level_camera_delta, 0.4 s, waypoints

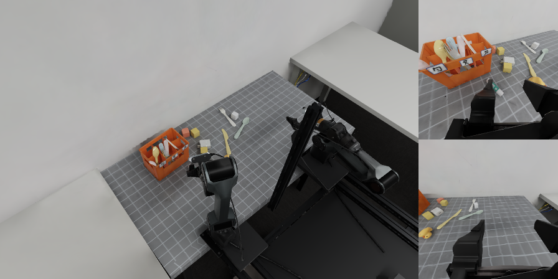R 410 997 921, -52 38 76, 82 -1 57, 100. L -36 1072 695, -20 55 81, 97 1 24, 62. Camera 1197, 0 79 61, 100 0 0

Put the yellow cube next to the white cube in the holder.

L518567595507513500499
